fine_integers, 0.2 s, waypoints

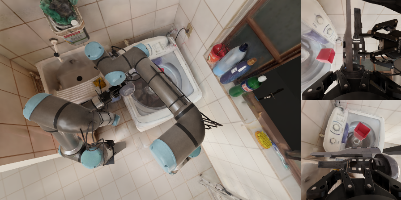R 489 130 186, 11 -11 -99, -86 -52 -3, 53. L 417 82 157, 49 -87 -1, 0 0 100, 65. Camera 102 -8 993, 24 -7 -97, -10 -99 5
48901,13043,18587,26880,-15238,2262,5276,41719,8167,15669,15380,4044,4009,6466

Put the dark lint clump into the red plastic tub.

48853,12545,14587,26543,-14920,3332,5172,41753,8170,15599,15417,4122,3866,2406
